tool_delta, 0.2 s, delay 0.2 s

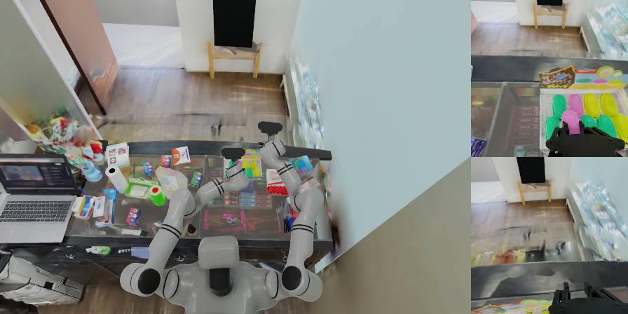R 177 1018 780, 5 76 64, 100 0 -8, 30. L 28 1103 688, 0 82 57, 100 -1 1, 22. Camera 1156, 2 82 57, 100 -3 0

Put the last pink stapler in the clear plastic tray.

R500500500500500500499 L489503511501500499489
